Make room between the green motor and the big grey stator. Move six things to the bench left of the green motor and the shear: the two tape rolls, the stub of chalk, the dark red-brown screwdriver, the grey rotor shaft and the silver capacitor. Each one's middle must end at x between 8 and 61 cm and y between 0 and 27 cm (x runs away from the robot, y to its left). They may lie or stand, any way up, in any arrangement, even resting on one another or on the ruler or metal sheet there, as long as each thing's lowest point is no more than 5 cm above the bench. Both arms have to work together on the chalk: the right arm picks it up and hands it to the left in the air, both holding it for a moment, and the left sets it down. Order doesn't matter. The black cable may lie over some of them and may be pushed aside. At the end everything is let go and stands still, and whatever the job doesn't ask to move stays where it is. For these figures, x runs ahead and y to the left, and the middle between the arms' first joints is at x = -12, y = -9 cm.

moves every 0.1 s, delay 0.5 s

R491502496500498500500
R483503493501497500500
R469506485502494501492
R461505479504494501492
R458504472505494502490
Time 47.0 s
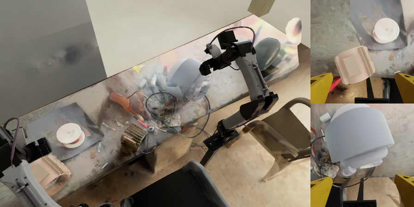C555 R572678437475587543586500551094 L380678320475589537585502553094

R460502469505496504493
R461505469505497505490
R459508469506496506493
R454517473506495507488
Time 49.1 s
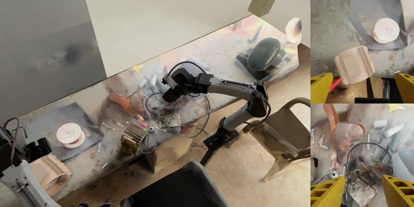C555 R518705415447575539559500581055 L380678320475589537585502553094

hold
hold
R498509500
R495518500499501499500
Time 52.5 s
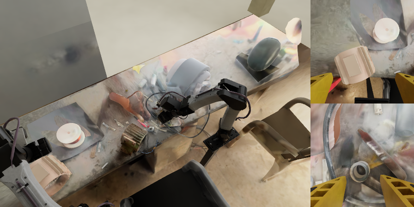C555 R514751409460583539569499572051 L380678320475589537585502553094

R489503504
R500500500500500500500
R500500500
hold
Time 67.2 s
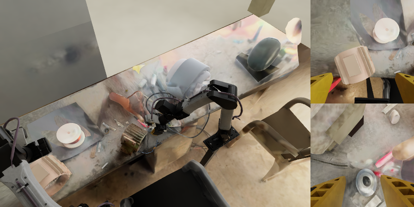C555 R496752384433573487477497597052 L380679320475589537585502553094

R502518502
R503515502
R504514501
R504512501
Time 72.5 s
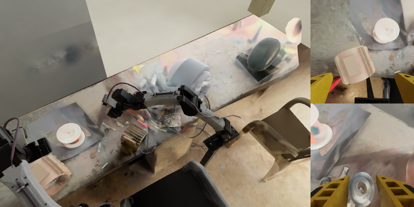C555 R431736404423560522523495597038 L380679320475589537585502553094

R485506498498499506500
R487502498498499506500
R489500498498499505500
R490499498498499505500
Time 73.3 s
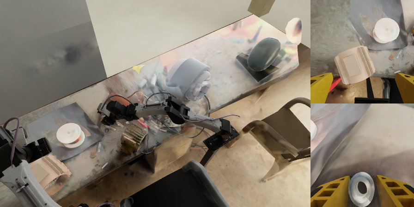C555 R422754405422557525527496596038 L380679320475589537585502553094

R494500497498499503500
R496500498
R498500497
R499500498
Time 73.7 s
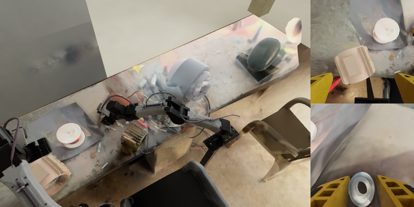C555 R422754405421556525527496596038 L380679320475589537585502553094

R499500498
hold
hold
hold
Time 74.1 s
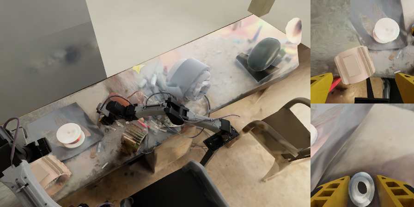C555 R420754405420554524528498596038 L380679320475589537585502553094

hold
R500500500500500500514
R500500500500500500514
R500500500500500500509
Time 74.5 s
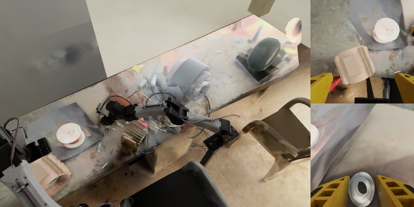C555 R420754405419554523527499596038 L380679320475589537585502553094

hold
hold
hold
R502491498
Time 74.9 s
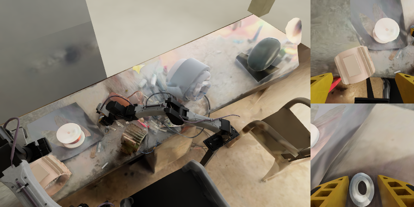C555 R420754405419554523527499596051 L380679320475589537585502553094

R503483495
R508467490
R512451485
R525431487501498498500
R534417490501496496500
R550414494501493493500
R561419499501491492500
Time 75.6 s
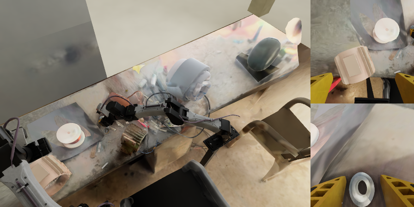C555 R420755405420555523527499596051 L380679320475589537585502553094

R572434500500489490500
R578447504500490488500
R582461504500490487496
R583469503500490487500
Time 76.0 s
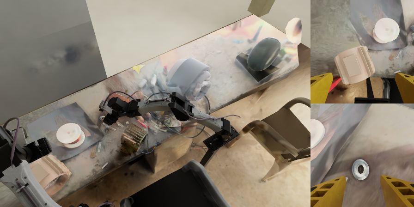C555 R430743403425563521526498597051 L380679320475589537585502553094

R584479506500492485500
R585486511501494484500
R584496516502496482500
R584502519502497480500
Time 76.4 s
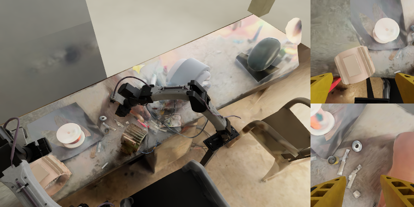C555 R453725404435575514519498598051 L380679320475589537585502553094

R576513520503498479500
R570522520503498478500
R558535518504498478495
R550544518505498478495
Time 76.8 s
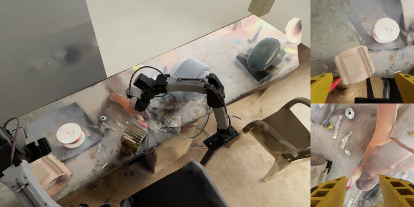C555 R480721407452587510515497599048 L380679320475589537585502553094

R539542514505498481500
R534543511503498482500
R527533507503498486500
R522524506503498489500
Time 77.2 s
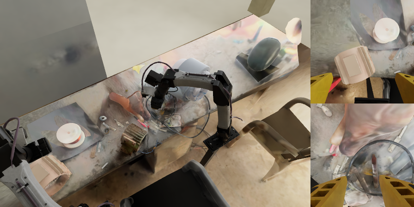C555 R503728414474596508515496599047 L380679320475589537585502553094

R517514503502498492500
R514509502502498494500
R512507501502498495500
R512506500501497496500
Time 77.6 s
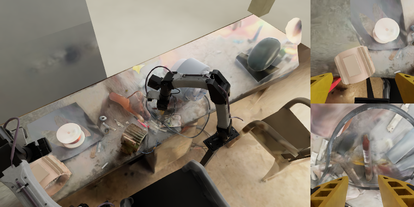C555 R513740418491599509515492599044 L380679320475589537585502553094

R512506499501497496500
R512506499501498496500
R509503499501498497500
R505500500
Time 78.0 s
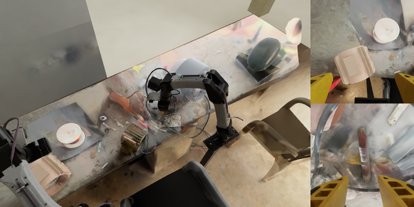C555 R515743419495599510515490598044 L380679320475589537585502553094

R502498501
R501497500
R500497500
R500497500
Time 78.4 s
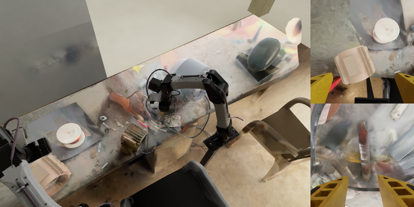C555 R517745419498599510513490599044 L380679320475589537585502553094

R500497500
R499497500
R499497500
R499497500
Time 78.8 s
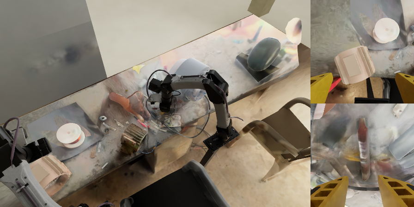C555 R518745419499599511512489599044 L380679320475589537585502553094

R499497500
R499497500
R499498500
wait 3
R501506501501501501500
R501512501501502502500
R504518502
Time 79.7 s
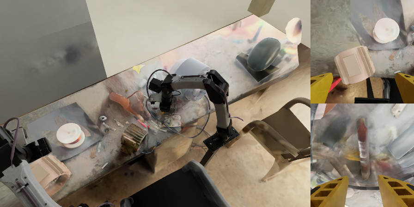C555 R518745419499599511512489599044 L380679320475589537585502553094

R506519502
R506518502
R505516501
R505515500
R504515500
R505516500
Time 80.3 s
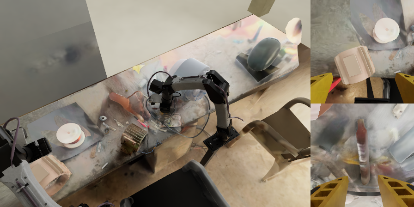C555 R518748420496599513513488598044 L380679320475589537585502553094

R504516500
R505516500
R505516500
R505515499499499497500
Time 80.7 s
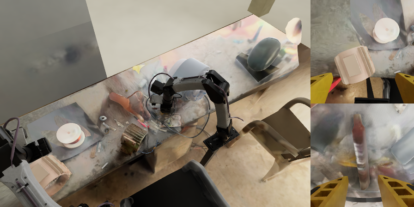C555 R519751421495599513514488598044 L380679320475589537585502553094

R504514498499499497500
R504513498499499497500
R503512498499499497500
R503512498499499497494
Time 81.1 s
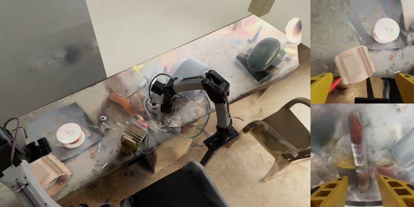C555 R519752421494599514515487598044 L380679320475589537585502553094

R503511498499500497494
R503511498499500497488
R503509498499500497488
R502506499499500498488
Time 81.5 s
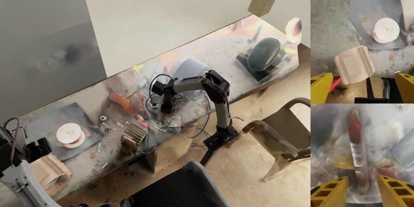C555 R519753421494599514515487598044 L380679320475589537585502553094

R500502499500500499488
R500500500500500500488
R499500499500500500489
R499500499500500500491
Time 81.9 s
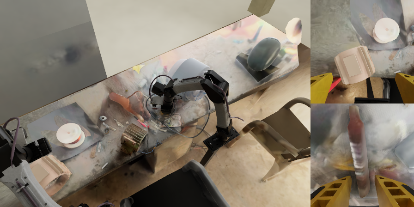C555 R520755421496599513514487598031 L380679320475589537585502553094

R499500500500500500494
R500500500500500500494
R500500500500500500504
hold
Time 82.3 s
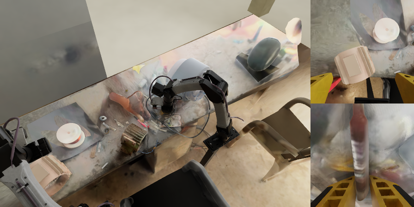C555 R520756421497599513514487598017 L380679320475589537585502553094

hold
hold
R499495500 L499502513503499499500
R497489500 L497504527507499499500
